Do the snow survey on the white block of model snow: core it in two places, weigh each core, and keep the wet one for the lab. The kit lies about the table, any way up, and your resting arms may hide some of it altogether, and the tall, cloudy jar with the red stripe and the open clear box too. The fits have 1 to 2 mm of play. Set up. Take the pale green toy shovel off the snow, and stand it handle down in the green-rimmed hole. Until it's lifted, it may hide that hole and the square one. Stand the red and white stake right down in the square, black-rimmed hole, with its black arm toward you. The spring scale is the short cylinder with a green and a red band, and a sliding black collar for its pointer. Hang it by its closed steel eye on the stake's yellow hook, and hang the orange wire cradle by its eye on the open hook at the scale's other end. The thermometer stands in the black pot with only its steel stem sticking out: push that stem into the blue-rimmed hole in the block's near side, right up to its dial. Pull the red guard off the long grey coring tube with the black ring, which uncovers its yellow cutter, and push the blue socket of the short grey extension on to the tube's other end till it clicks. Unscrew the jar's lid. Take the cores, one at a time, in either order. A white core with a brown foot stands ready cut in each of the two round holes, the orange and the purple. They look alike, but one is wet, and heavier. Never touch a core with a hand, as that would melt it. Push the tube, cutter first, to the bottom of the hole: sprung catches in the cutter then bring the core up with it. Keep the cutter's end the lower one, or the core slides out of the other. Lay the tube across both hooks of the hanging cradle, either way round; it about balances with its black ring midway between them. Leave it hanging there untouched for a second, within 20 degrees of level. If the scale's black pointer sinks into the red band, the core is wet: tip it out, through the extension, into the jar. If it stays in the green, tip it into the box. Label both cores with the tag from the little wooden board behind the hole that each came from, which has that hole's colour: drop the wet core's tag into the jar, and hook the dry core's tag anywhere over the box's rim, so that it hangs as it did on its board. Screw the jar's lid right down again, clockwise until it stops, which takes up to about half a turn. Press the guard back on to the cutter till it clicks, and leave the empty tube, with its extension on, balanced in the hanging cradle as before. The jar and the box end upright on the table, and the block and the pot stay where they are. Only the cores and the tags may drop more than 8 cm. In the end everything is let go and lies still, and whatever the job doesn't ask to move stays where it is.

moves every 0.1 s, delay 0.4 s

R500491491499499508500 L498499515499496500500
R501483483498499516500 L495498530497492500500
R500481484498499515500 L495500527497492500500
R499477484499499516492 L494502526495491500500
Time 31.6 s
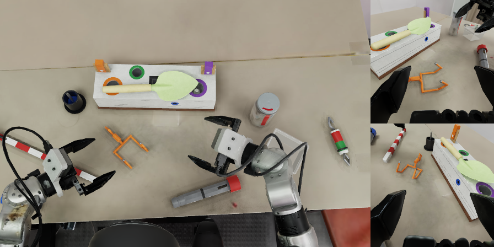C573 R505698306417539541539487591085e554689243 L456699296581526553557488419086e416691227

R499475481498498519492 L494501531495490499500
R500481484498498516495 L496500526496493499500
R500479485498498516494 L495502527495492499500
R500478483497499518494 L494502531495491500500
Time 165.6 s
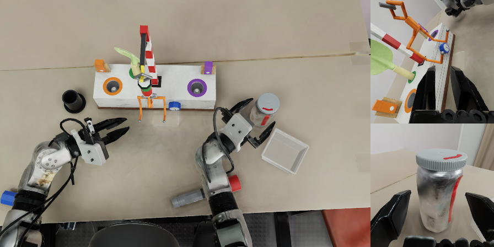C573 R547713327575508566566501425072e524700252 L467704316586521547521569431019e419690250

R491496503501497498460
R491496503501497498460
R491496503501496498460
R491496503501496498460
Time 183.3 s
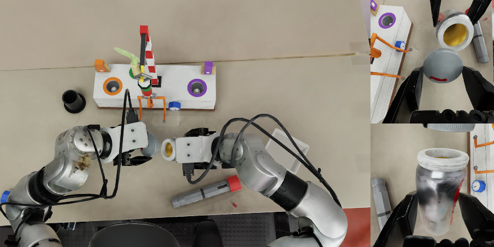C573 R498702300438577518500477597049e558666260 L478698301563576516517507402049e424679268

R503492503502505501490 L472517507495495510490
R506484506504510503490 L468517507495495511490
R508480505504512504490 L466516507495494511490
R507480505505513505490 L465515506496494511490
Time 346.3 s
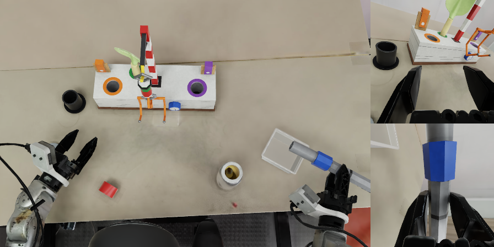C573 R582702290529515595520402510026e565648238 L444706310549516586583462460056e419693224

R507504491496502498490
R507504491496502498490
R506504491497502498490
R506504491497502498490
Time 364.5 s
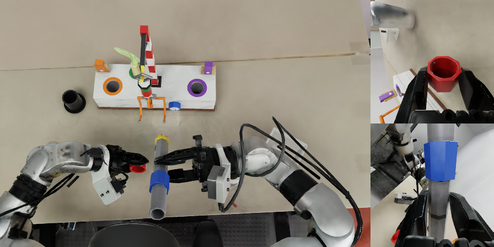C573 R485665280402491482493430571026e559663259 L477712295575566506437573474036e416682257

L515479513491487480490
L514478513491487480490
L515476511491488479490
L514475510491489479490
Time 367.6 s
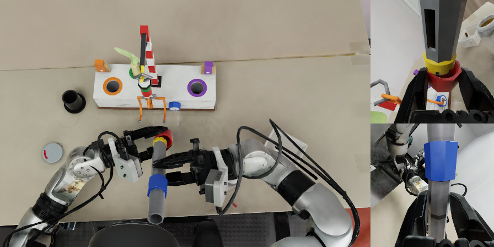C573 R485665280402490482494430571026e559664259 L491689304594508533518571432036e422693250

L498494501501502498490
L498495501
L498499501
hold
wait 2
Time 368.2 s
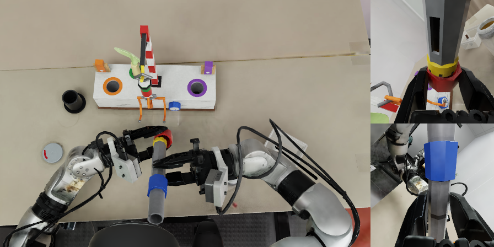C573 R485665280402490482494430571026e559664259 L491688304595506531518572432036e422693251

hold
L498500500
L497498499499501500490
L497499499
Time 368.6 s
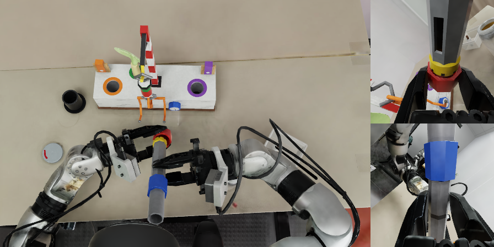C573 R485665280402490482494430571026e559664259 L491688304595505531518572433036e422693251

L499499499
hold
hold
hold
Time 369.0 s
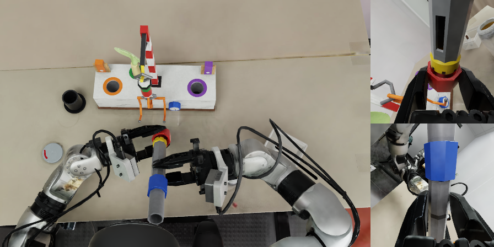C573 R485665280402490482494430571026e559664259 L490687304595506531518571432036e422693251

L501503502
L502505504
L503507505
L503505503
L505504500500499501490
L507503499
L507502498
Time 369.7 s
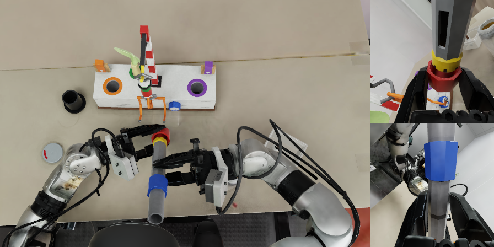C573 R485665280402490482494430571026e559664259 L490688305595505530518570431036e422693251

L504502499
L502500499
L502500499
L502500499
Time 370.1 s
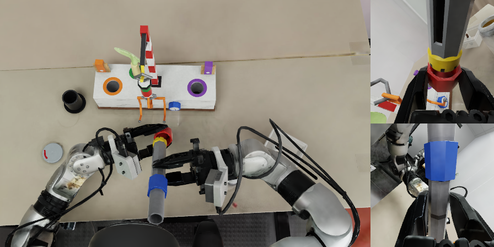C573 R485665280402490482494430571026e559664259 L491689305595506531518570431036e423693252

L502500499
L502500499
L502500499
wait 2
L501497497
L500494496502501500490
L499493494
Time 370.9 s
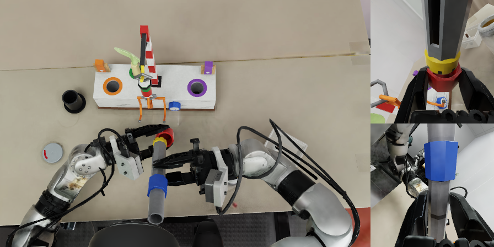C573 R485665280402490482494430571026e559664259 L492690305595506531518570431036e423694252

L498493495
L498494495
L499494496
R500502502 L500493495
R501504503499501498490 L501491494501501498490
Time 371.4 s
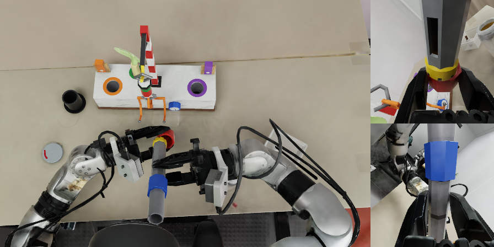C573 R485665280402490482494430571026e559664259 L492688303595506530517572432036e423693251

R501506505498502498490 L502489492502502497490
R500507506498503497490 L503486491503503496490
R500509508497504496490 L504484490503504496490
R500511509497504495490 L505482488504505495490
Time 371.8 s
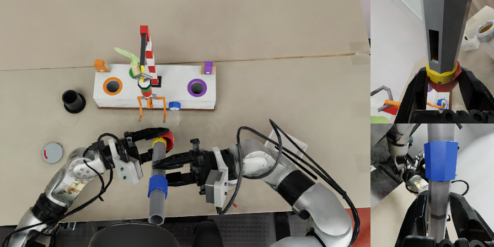C573 R485665280402490481494429570026e559664259 L492687302595507531517571432036e422693250

R500513510496505494490 L506481486505505495490
R500515512496505493490 L507478484506506494490
R500516512496505493490 L507479485506506494490
R500516513496506493490 L507480486506507494490
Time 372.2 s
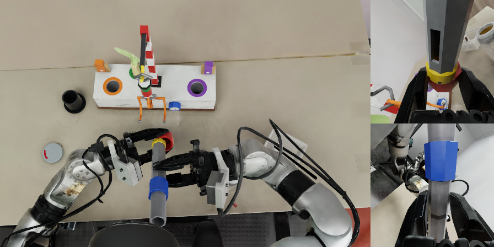C573 R485664279403489480494429570026e559664259 L492686302594507532518571432036e421693250

R500514511496505494490 L506484488505506495490
R500512509496504495490 L505487489504505496490
R500510508497504496490 L504489491504504497490
R500509507497503496490 L503491492503504498490
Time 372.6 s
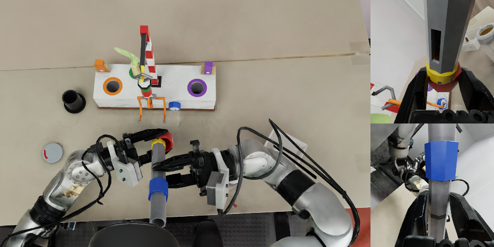C573 R485664279403488479494428569026e559664259 L491685302594507533519570431036e421693249

R500507506498503497490 L502493494502503499490
R500505505498502498490 L502496495502502499490
R500505505498502498490 L502496495
R500505505498502498490 L502496496
R500505505498502498490 L502495496502502499490
R500505506498502498490 L502495496502502499490
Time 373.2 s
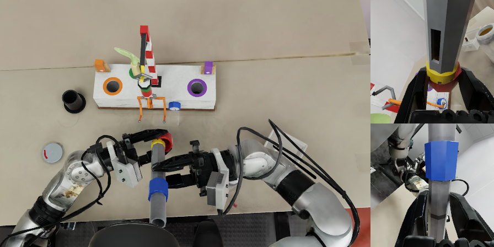C573 R485663279403488479494428569026e559664259 L491685301594507533519570431036e421693249

R500505506498502498490 L502495496
R500505505498502498490 L502495495502502499490
R500505505498503497490 L502495495502502499490
R500505505499503498490 L502495495502502499490
R500506505499502498490 L502495496502503499490
R500506506499502497490 L502495496502502499490
R500506506499502497490 L502495496502502499490
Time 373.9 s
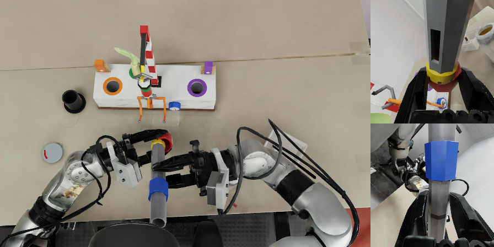C573 R485664279403488479494429570026e559664259 L491686301594507533519570431036e421693249

R500506505498502497490 L502495495502503499490
R500505505498503498490 L502495495502503499490
R500505505498503498490 L502495495502503499490
R500505506498503498490 L502497498502502498490
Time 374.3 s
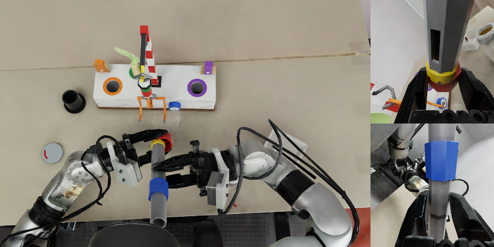C573 R485664279403488479494428569026e559664259 L491685301594507533519570431036e421692249

R500506505499502497490 L502500500502502498490
R500506505499502497490 L502501502
R500505505499502497490 L502502503
R500505504 L501503504
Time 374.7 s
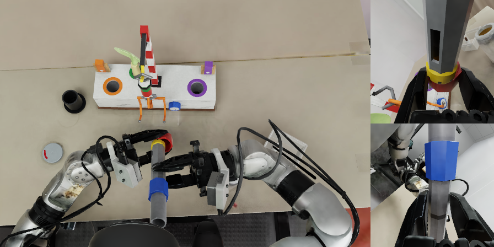C573 R485663279403488479494429570026e559664259 L491685301594507533518571432036e421693249

R500504503 L500504504
R500503502 L500503503
R500502501 L500503502
hold
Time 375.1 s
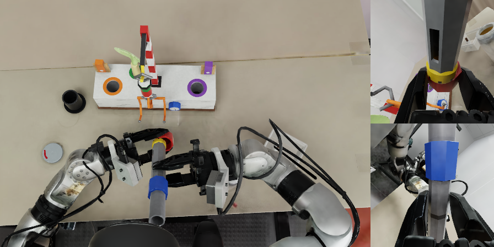C573 R485664280403489481494429570026e559664259 L492686302595506532519571432036e422693250

hold
hold
hold
hold
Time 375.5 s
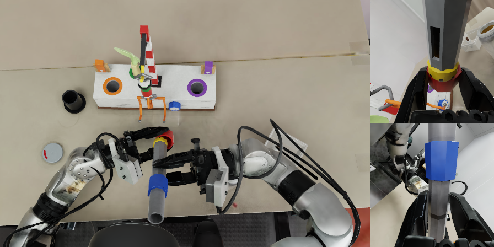C573 R485665280402490482494430571026e559664259 L492687303595505531519571433036e422693250

hold
hold
L501502501
L501504503499500500490
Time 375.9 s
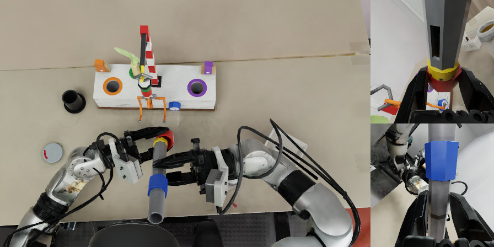C573 R485665280402490482494430571026e559664259 L492687303595505531518571433036e422693251

L501506505
L501506506
L501505504
L500503501
hold
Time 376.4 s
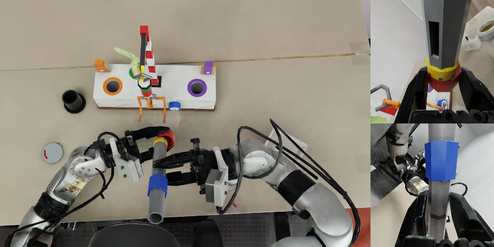C573 R485665280402490482494430571026e559663259 L492688304595505531518571432036e423694251

hold
hold
L501501500499499501490
L503503501
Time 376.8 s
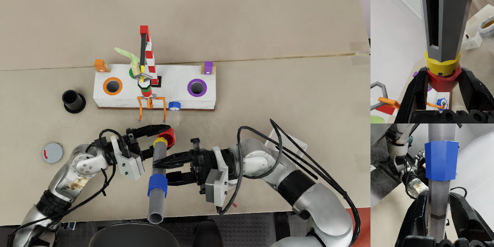C573 R485665280402490482494430571026e559663259 L493689305595505531518571432036e424694252

L503502501
hold
hold
hold
hold
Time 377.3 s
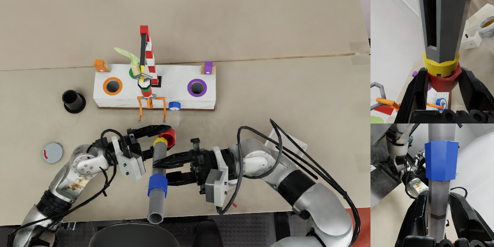C573 R485665280402491482494430571026e559663259 L493690305595506531518571431036e424694252

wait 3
L501502502
L503504503
L503507505501500501490
L502506504
L504504502
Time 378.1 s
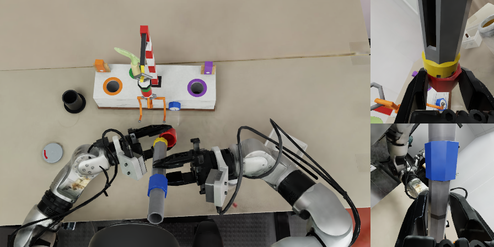C573 R485665280402491482494430571026e559663259 L493690305595507532518571431036e424694252

L506503500
L506502500
L503502500
hold
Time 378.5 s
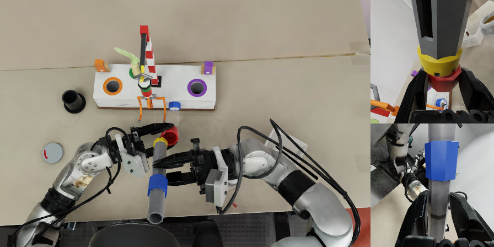C573 R485665280402491482494430571026e559663259 L494692306595507532518571432036e425694253

hold
hold
L499499499
L498497498
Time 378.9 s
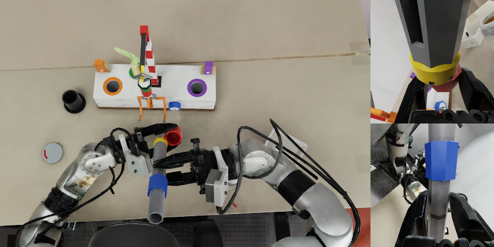C573 R485665280402491482494430571026e559663259 L496692306595507532517572432036e426695253

L497495496
L497494496
L498495497
L499497498
L498499499
L498499499
